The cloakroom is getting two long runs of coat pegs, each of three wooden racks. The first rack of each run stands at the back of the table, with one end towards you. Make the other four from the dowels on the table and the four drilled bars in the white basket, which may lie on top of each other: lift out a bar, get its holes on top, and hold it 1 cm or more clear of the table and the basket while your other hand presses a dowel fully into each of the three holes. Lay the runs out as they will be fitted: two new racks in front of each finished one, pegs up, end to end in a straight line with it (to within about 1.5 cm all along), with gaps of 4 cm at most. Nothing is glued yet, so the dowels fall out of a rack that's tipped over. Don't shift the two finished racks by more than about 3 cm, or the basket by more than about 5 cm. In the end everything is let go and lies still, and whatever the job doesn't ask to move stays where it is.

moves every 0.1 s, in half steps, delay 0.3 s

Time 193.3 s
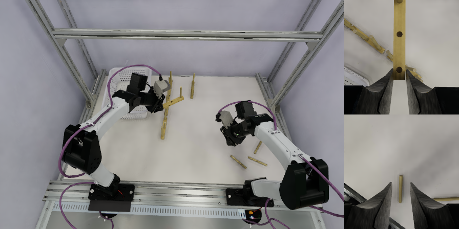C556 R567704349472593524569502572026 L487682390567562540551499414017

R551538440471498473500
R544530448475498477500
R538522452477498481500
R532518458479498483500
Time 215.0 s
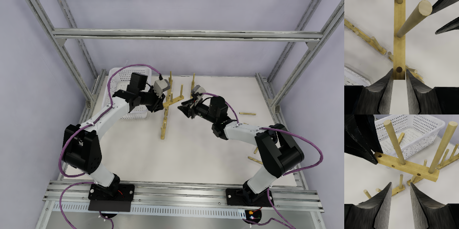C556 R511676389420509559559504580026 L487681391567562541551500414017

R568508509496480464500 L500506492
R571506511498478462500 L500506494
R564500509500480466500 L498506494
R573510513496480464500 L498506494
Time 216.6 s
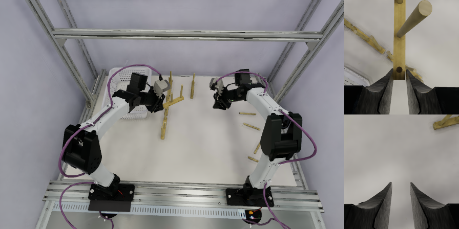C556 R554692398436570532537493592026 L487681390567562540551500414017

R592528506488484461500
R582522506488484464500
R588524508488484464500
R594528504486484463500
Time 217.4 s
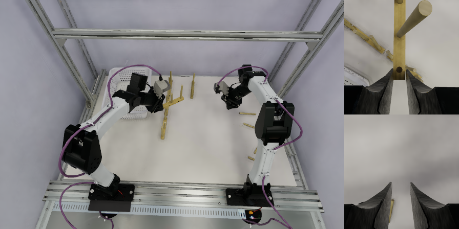C556 R574702404459589517524493597026 L487682390567562540551499414017

R588522504486486465500
R584518498487486469500
R578514500487486471500
R566508499489490476500
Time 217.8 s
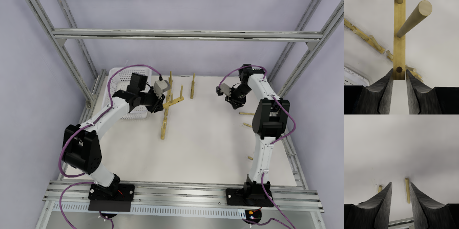C556 R585709407476597510518494598026 L487682390567562540551499414017

R558504497489490478500
R552502494489492482500
R546498496491492484500
R544498494493494486500
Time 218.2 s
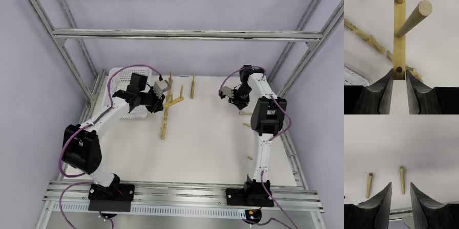C556 R592712409487599505513497599026 L487682390567562540551499414017

R542498492491494488500
R536496492494494492500
R536498494494496492500
R534500492494496492500
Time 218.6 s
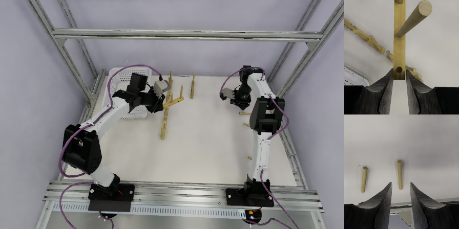C556 R597714409495600502510498599026 L487682390567562540551499414017

R532498493494496492500
R528494493494496494500
R524492493494496496500
R520488491
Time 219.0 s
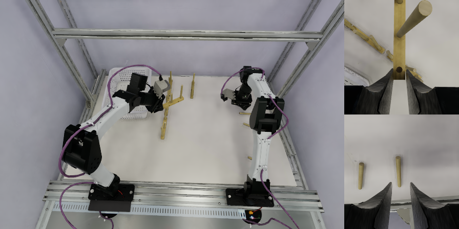C556 R599715410498600501509499600026 L487682390567562540551499414017

R520490489
R517490487
R518490489
R516492491
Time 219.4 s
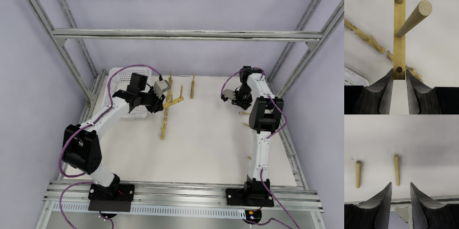C556 R600715410500600500509500600026 L487682390567562540551499414017

R510494494
R504500496
R498502496
R496502500
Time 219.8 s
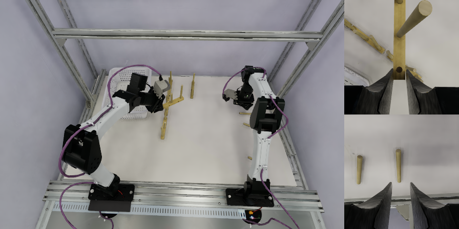C556 R603714409500600499508501600026 L487682390567562540551499414017

hold
hold
hold
hold
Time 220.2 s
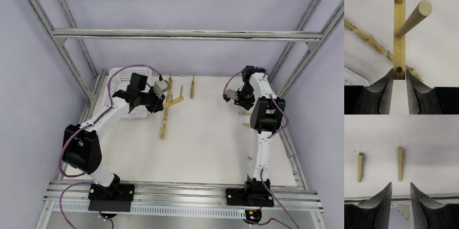C556 R603714409500600498507502600026 L487682390567562540551499414017

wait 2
R502514502
R502530502
R504544500
R502554498
R504550498
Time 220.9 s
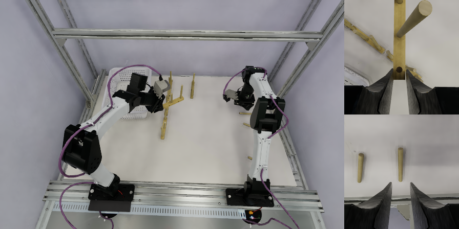C556 R603714409500600499507501600026 L487682390567562540551499414017

R504540502502502502500
R504536500
R504536498
R504534496
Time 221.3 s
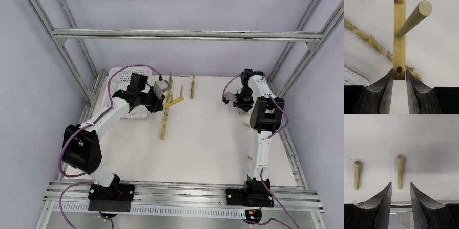C556 R603720409500600498507502600026 L487682390567562540551499414017

R502534496
R502536494
R502532494
R502524494
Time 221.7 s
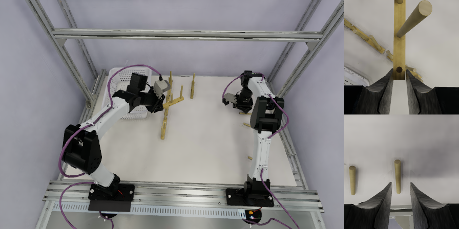C556 R603723410500600500508500600026 L487682390567562540551499414017

R502520494
R500516492
R500516492
R500516490
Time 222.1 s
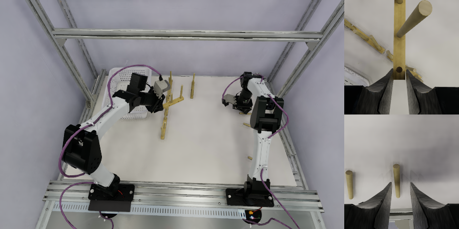C556 R604724410500600500508500600026 L487682390567562540551499414017

R500514492
R500510494
hold
hold
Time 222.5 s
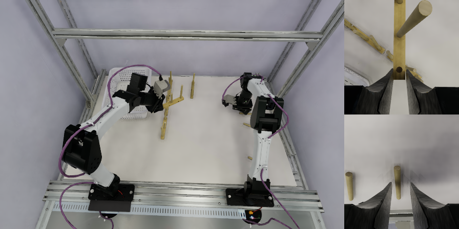C556 R604726409500600499508501600026 L487682390567562540551499414017

hold
hold
hold
hold
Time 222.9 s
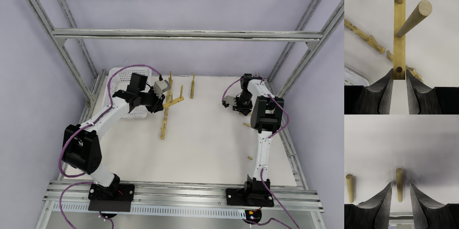C556 R604727409499600499508502600026 L487682390567562540551499414017

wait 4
R498498500500500500474 L500500500502500498490
R498498500500500500474
R498498500500500500484 L500498500506498492490
R500498500500500498493 L500494500507496488490
R500498500500500498493 L502490500507496488490
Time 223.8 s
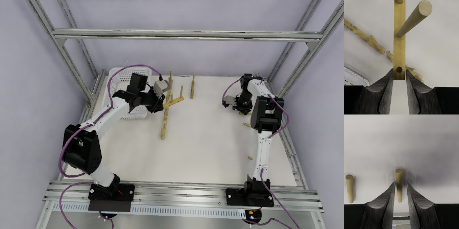C556 R604727409499600499508501600008 L487682390567562540551500414017

R500498500500500498493 L502480504507494488490
R502482500 L502476508508496490490
R504468500 L500480506506496492490
R500438498500502502493 L500486502504498494490
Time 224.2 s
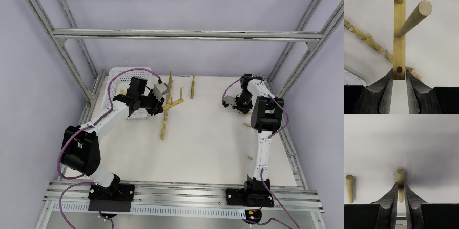C556 R604727409499600499508501600008 L487684389569560541552500414017

R496410498502504504493 L498488502
R494406504504504506493 L498490500
R476402495507508518493 L498492500
R461398486507514530493
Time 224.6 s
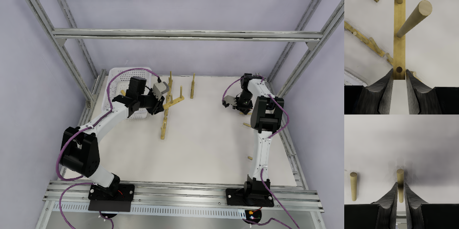C556 R604723408499600497508503600008 L488683390570557543552500415017

R461412484507514530493
R455398486512520536493
R449390488514522541493 L498504500
R439382487518526547493
